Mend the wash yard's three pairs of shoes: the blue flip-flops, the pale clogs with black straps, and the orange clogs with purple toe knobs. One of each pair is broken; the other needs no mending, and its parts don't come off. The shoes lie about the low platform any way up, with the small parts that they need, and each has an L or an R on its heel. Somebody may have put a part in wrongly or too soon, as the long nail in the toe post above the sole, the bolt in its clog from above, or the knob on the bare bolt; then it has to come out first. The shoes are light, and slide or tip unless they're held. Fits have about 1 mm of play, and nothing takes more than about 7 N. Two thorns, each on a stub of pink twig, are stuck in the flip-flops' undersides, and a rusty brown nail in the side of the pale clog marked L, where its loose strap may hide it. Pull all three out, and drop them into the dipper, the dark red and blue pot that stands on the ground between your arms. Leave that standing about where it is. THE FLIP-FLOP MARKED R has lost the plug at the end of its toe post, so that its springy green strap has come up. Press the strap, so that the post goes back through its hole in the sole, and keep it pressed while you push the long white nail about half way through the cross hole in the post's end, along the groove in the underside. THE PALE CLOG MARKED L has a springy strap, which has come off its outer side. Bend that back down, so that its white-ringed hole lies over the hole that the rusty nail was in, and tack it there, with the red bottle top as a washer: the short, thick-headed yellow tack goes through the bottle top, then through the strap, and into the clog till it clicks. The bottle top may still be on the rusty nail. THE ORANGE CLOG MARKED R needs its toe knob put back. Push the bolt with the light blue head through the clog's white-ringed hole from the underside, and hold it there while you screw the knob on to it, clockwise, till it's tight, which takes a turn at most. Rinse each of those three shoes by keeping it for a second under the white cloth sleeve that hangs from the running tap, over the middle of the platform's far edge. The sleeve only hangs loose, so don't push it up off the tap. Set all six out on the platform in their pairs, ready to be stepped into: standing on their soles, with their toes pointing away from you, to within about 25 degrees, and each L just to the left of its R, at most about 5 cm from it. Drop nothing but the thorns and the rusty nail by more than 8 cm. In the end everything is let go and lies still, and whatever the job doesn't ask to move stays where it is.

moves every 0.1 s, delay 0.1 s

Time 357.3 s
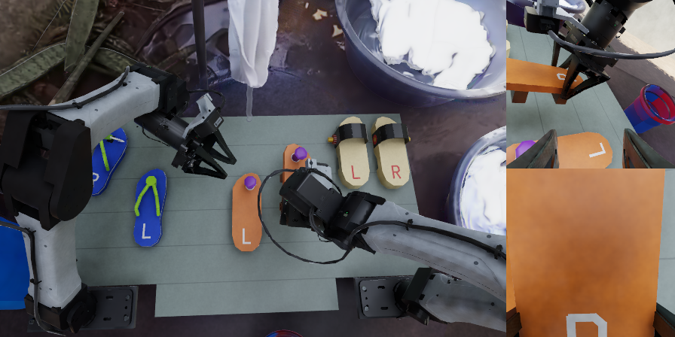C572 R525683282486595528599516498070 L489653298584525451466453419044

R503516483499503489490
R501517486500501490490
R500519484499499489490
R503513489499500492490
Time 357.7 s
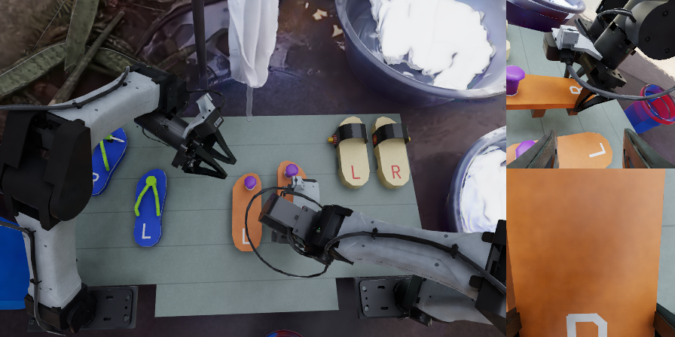C572 R523689275495597525600505500070 L489653298584525451466453419044

R506511494500501494490
R508511497501502495490
R509513497501501495490
R509512497501501495490
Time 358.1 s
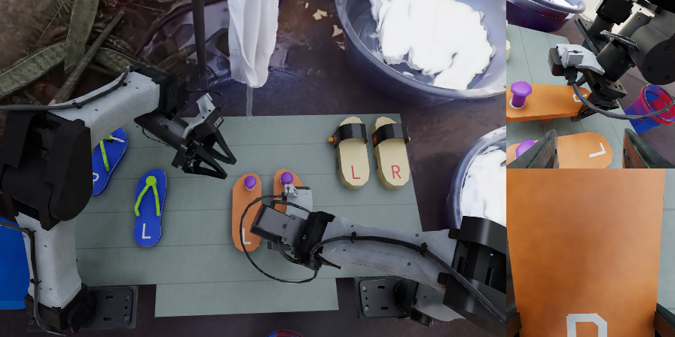C572 R522692273498597524600502501070 L489653298584525451466453419044

R511511497500501495490
R512510497500501495490
R510510499501501496490
R508510499501501497490
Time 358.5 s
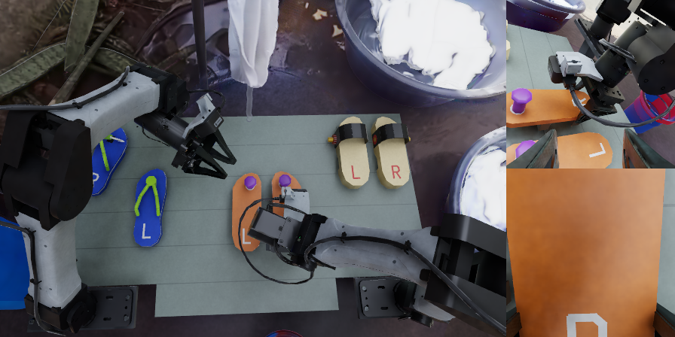C572 R521695273499597524600501501070 L489653298584525451466453419044

R509509500501501497490
R511507499500501496490
R512505499500501496490
R513504499500501496490
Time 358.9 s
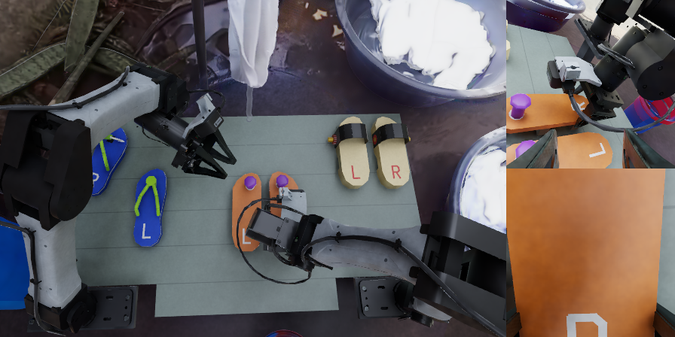C572 R521696273498597524600502502070 L489653298584525451466453419044

R512503499500501496490
R512503499501501496490
R512503499500501496490
R512503499500501496490
R511503498500501497490
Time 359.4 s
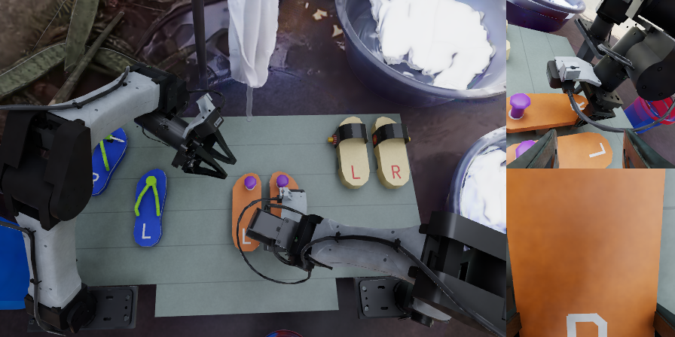C572 R521696273499597525600501502070 L489653298584525451466453419044

R510503498
R507502499
R503501500
hold
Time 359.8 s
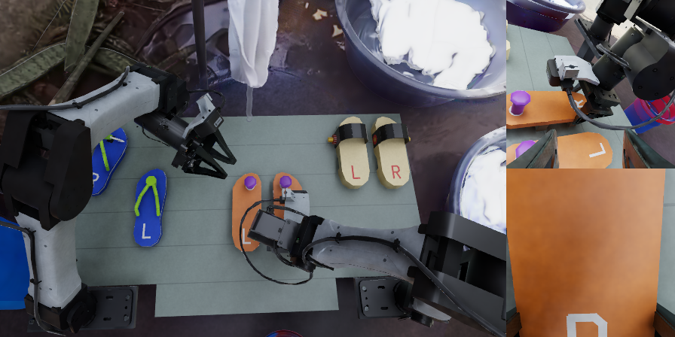C572 R523697273501597525600499501070 L489653298584525451466453419044

R502500500
R502500500
hold
R501500500500500500522 L491502496496496506500
R501500499500500500522 L483504492492493512500
R501500499500500500519 L468504491493488516509
R497498500 L459499495499484518509
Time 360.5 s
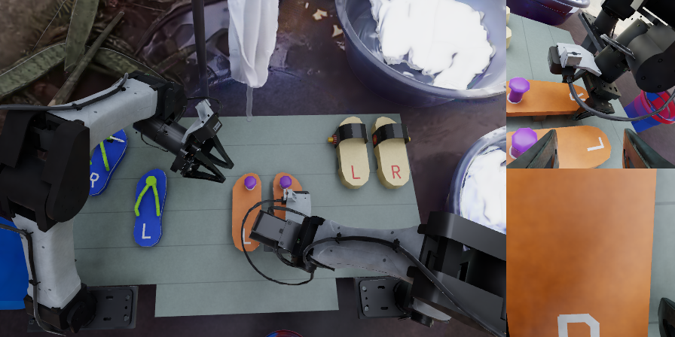C572 R524698273502597525600498501091 L485658296584528454474446420049

R496497501 L468495497500487514505
R488485502501501504500 L467499496499487515508
R480473504502501507500 L464506495500486515507
R475471506503501509500 L467506496501487513500
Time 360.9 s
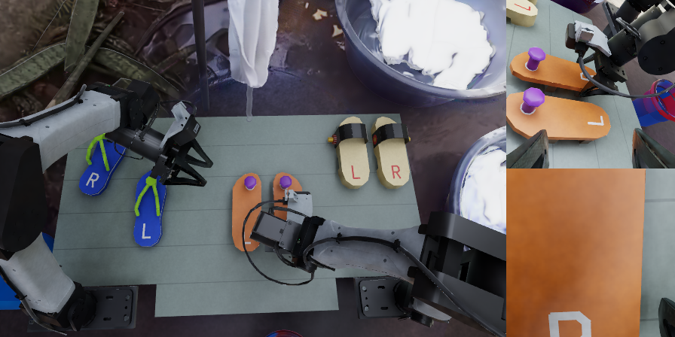C572 R526696272504597525600496500091 L474659296586539468494446416059

R474463502503500510500 L465504498502486513507
R483459495502500506500 L463507497503485514507
R485464495502499506500 L468506497502487513500
R487472495501499505500 L466507497502486514508
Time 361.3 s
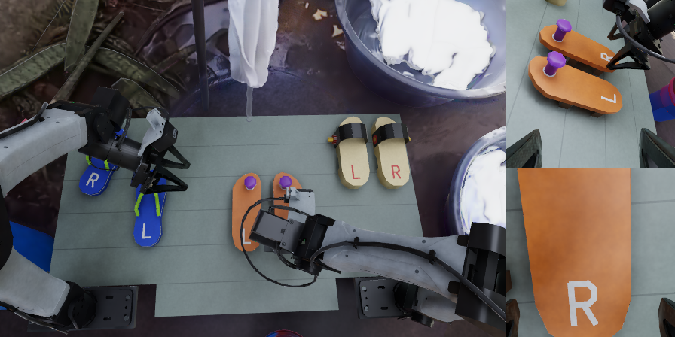C572 R523686271501597526600500499091 L464661296585550483513449415066

R498480491499498500500 L462510497502485515508
R499485491 L466508497502487513500
R490487496501498503500 L465509498503486514507
R488490498501499504500 L462511497503485514507
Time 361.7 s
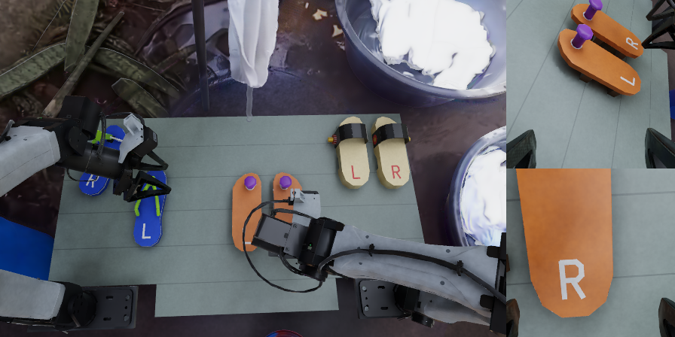C572 R526683269504597525600496500091 L454664296581559496530453417076

R488492499501499503500 L467509496502487513500
R488492500501499504500 L465511497502486514508
R487492500501499504500 L461513497503484515508
R487492500501498504500 L466511497502486513500
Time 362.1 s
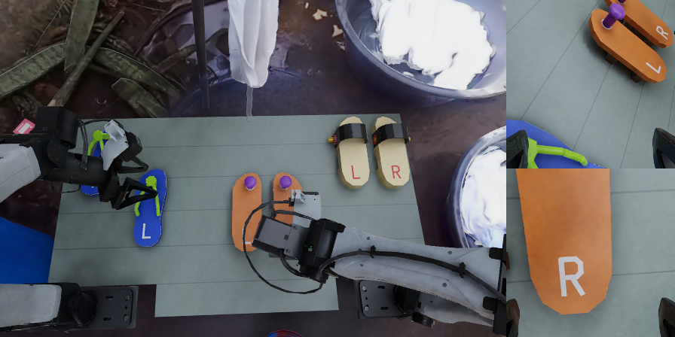C572 R526683269505597524600495499091 L443668296573568510548459422087

R487492500501498504500 L465511497501486513507
R487492500501498504500 L461514497501485514507
R489492501501499503500 L466512496501486513500
R493494501 L464513496502486514505
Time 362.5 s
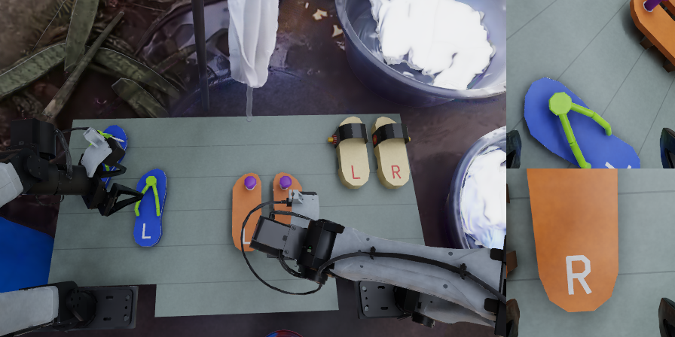C572 R524682269502597525600498500091 L432672295563575521563466431093

R496497500 L461514496502484515505
L466512495501486513500
L464513494500485514500
L460515495501484515500
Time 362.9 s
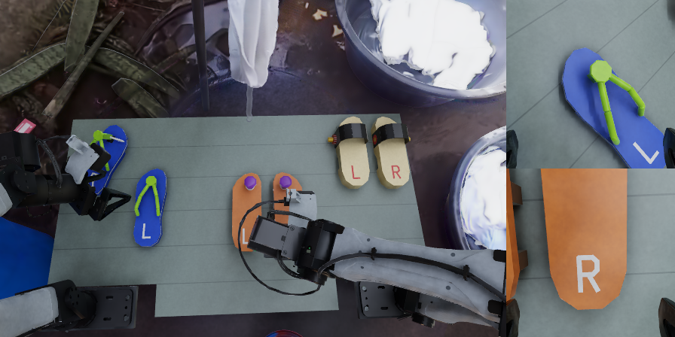C572 R523681269501597525600499501091 L423676295551580530576474440097

L465513494500486513500
L464514493499485514500
L462515494500484514500
L465513494500485513500
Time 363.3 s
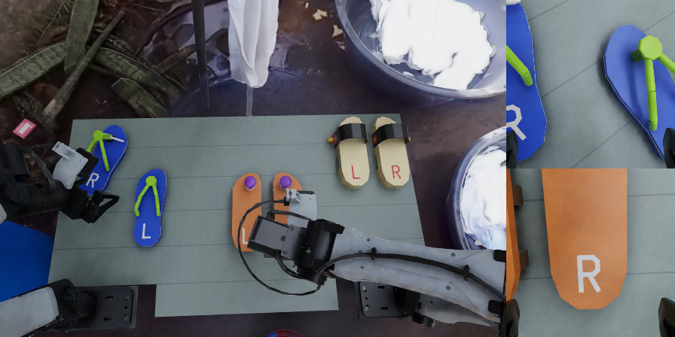C572 R523681269501597525600499500091 L412681295536585539586485452097

L470514494499486511500
L474514496499488509500
L477514496499489508500
L481515494497490506500
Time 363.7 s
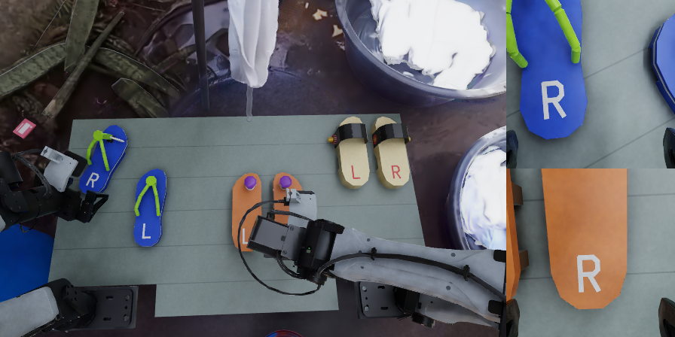C572 R523681269501597525600499500091 L404684296524586545592493462097

L486513493496493504500
L489510496498495504500
L491508499499497504500
L492508500499497504500
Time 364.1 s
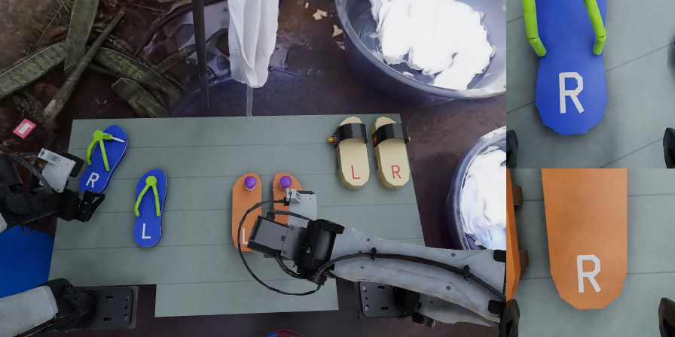C572 R523681269501597525600499500091 L401687296521587545594495466097

L492508500499497504500
L492507501500498504500
L494507501500498504500
L495506498499498503500
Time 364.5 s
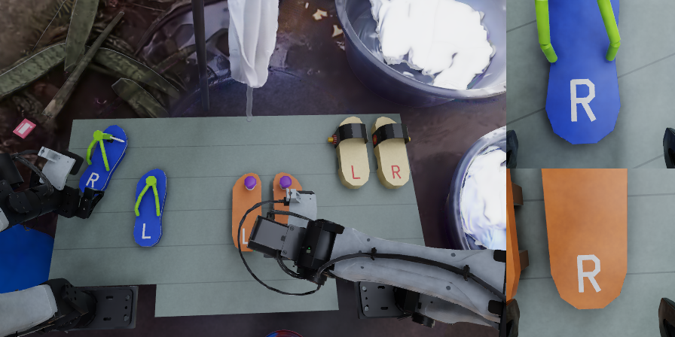C572 R523681269501597525600499500091 L400689298519586548594498466097

L497505495498498502500
L497504495498498502500
L497504495498498502500
L497503495498498502500
L497503495498498503500
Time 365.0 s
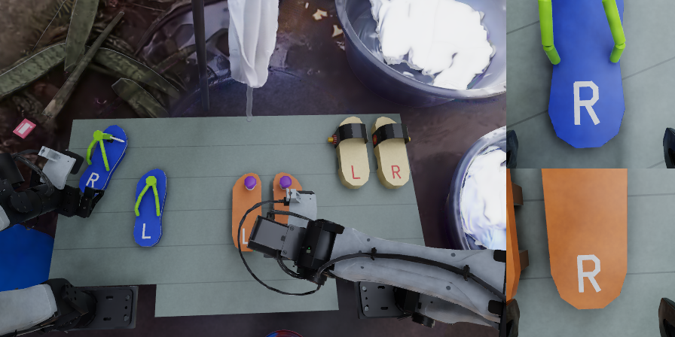C572 R523681269501597525600499500091 L400689298518586547594498467097

L497502496498499502500
L498501498
hold
hold
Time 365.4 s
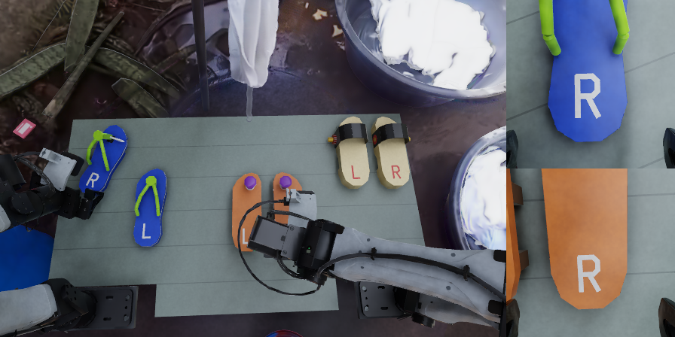C572 R523681269501597525600499500091 L399690297517587546595499468097

hold
hold
hold
L502505502500499500500
L503511504500498500500
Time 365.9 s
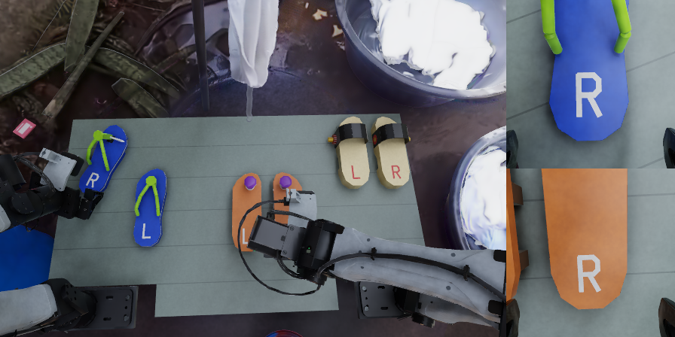C572 R523681269501597525600499500091 L399690297516587546595499468097

L502516507
L505518506498499499500
L505515507
L504511508500500500500
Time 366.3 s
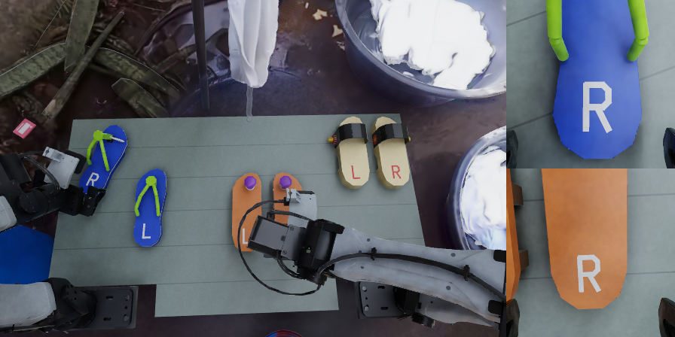C572 R523681269501597525600499500091 L398694300514587547595500470097

L503508506
L503507506
L503508505
L504509506500501499500
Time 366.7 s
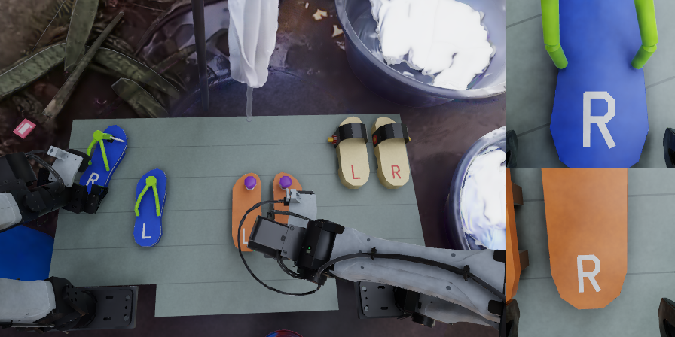C572 R523681269501597525600499500091 L399696302514587548596501470097

L504509507
L504507506
L503504505
L502501505
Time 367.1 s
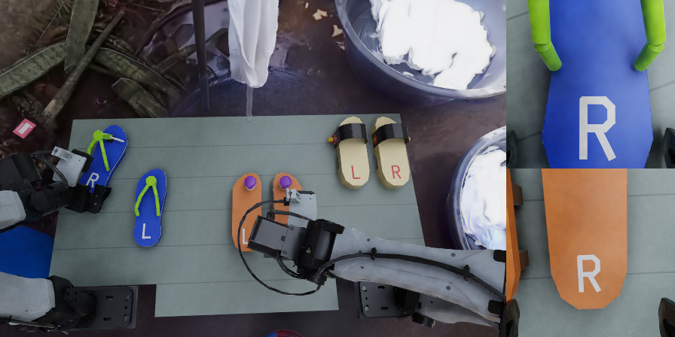C572 R523681269501597525600499500091 L399699302515587547595500470097

L502500505
L502500505
L502500505
L501500505
L500499505
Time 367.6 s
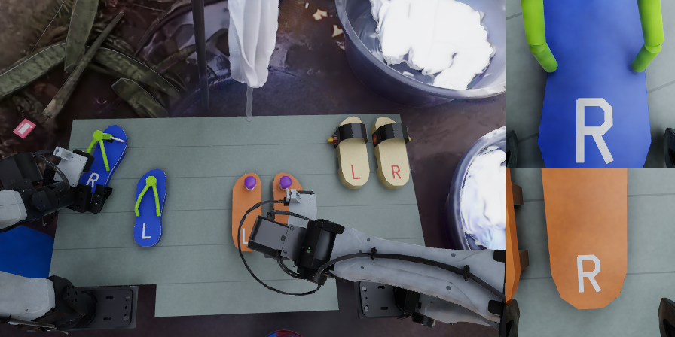C572 R523681269501597525600499500091 L400699302515587547595500470097

L499498505
L499498503
L500499502
hold
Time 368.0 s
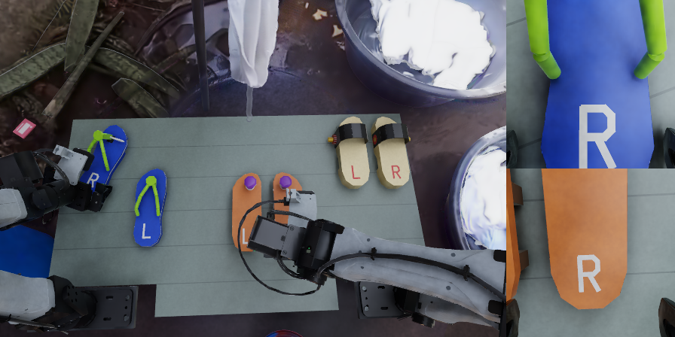C572 R523681269501597525600499500091 L400699303515587548595500470097

hold
L500500500500501500460
L501500500500501500460
L501500500500500500460
L500501500500500500460
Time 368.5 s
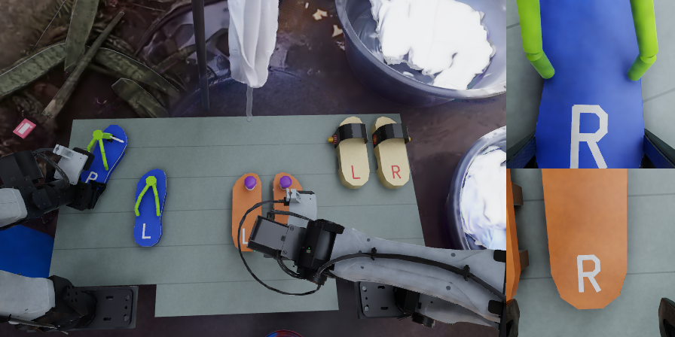C572 R523681269501597525600499500091 L400699303515587548595500470064

L500501499500500500460
L500500499500500500460
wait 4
R500498502501493498500 L499491501501501502490
R500497504503487496500 L498482503503503503490
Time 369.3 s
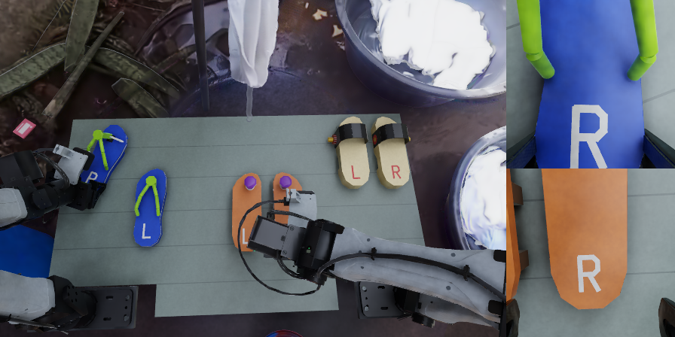C572 R523681269501597526600498501091 L400699304515587548595500470063

R498493505505480495493 L502472503503506504490
R496491505507476495493 L504464506505510506490
R494488506508474495490 L511461511508516508490
R492486506509473495493 L516463514509521510490
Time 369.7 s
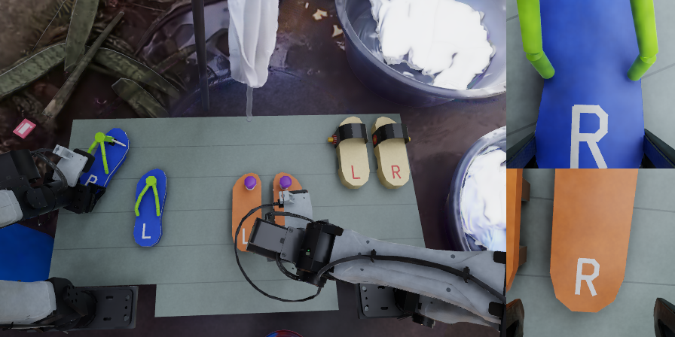C572 R523680270502595530598492520081 L402692301517588544593501463063

R493485506509472495491 L521468512508524510490
R493484506508471496494 L523470510507525510490
R497487505508471495491 L524471510507526510490
R501491503507471493494 L524470510508526510490
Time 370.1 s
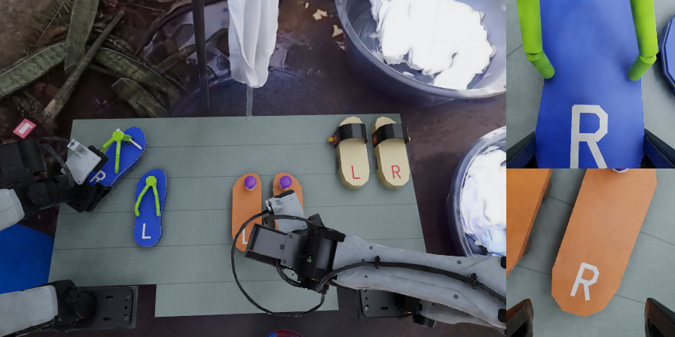C572 R521677271498593537589485543070 L411686301521589540580508441063

R503493502507471492491 L524471510508526510490
R504494502507471492494 L524471510508525509490
R501493502507471493491 L525471510508526509490
R500492502508471493494 L526471509507526509490
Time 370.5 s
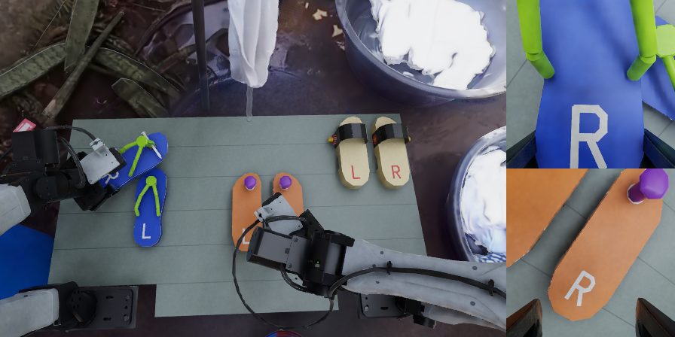C572 R520674272493591541573477564058 L420681301524590535561514422063

R500492502507471493491 L527474508506526508490
R501492502507471493494 L527477507505526508490
R501493503506472493491 L526479506504526507490
R501494504506472493494 L527480505503526507490
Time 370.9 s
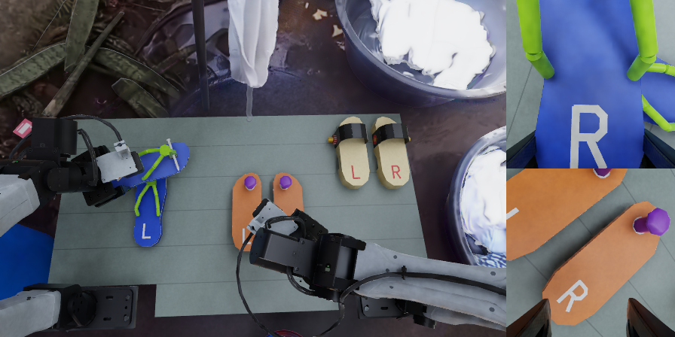C572 R517671273485588544553469579047 L429675301526592528536518408063

R501494504506472493491 L527481506502526507490
R501494503506472493494 L527482505502525507490
R501494502506472494491 L527482505503525507490
R501495501505472494494 L527482505503525507490
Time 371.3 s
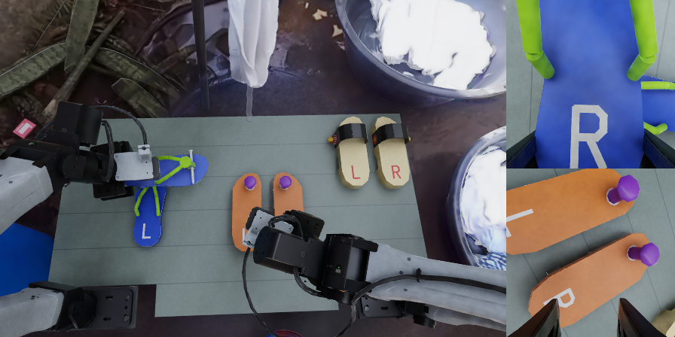C572 R515667274477586546528461587036 L438671301525595520509518402063

R501495501505471493491 L527482505504526507490
R500495501505471494494 L527482505504526507490
R499495500505471494500 L527483504504526507490
R499495500505471494500 L527483503504526506490
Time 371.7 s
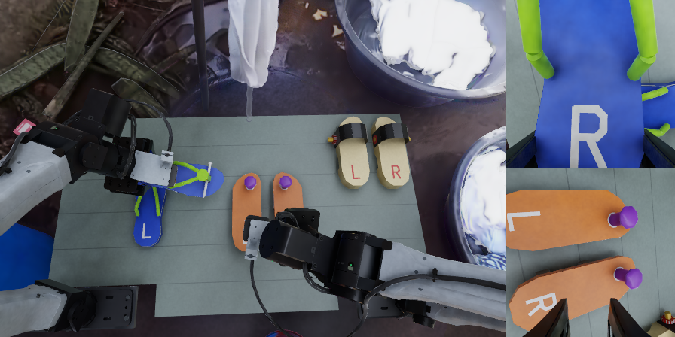C572 R513664275469584545503454589027 L447667301523596514481518404063

R495491500506470496500 L527484503505526506490
R491486501507470498500 L528484503505526506490
R490483501508470498500 L528485502505527506490
R489481502508470499500 L528485502505527506490
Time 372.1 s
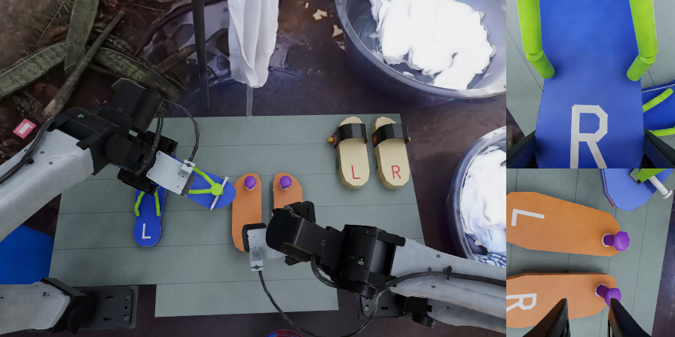C572 R511661276462583541477449583027 L457663301519598511455518413063

R488480503508471499500 L528485502504526506490
R487479503508472500500 L527486502504525506490
R490483501506478501500 L518489503504518504490
R491490502504483501500 L516491502503516503490
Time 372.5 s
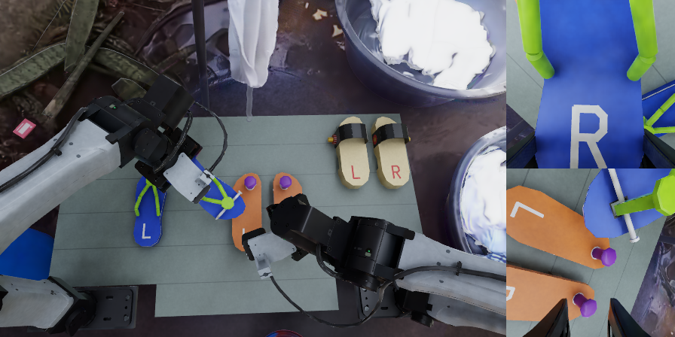C572 R509658277456582537456445571027 L466660301516598509433518428063

R491493504503487501500 L514491501502515503490
R491496505503489500500 L516491501501514503490
R493499505502491500500 L514492500501512502490
R494500504501494500500 L511493501501509502490
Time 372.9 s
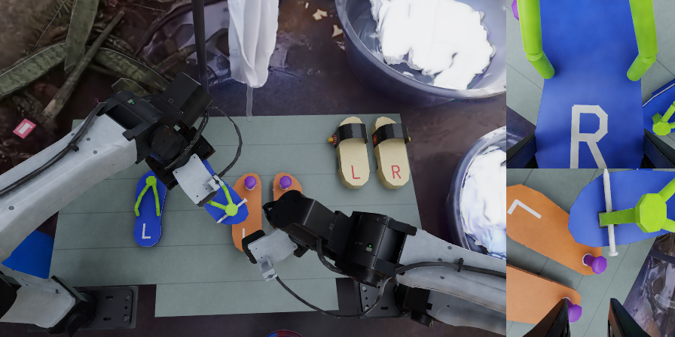C572 R507658278454582535448443564027 L470658301514599507424515437063

R493498504500496502500 L510493501501507501490
R492498504500497503500 L509493501501506501490
R492497504500498504500 L509494500501505501490
R493498504500498504500 L510494500501505501490
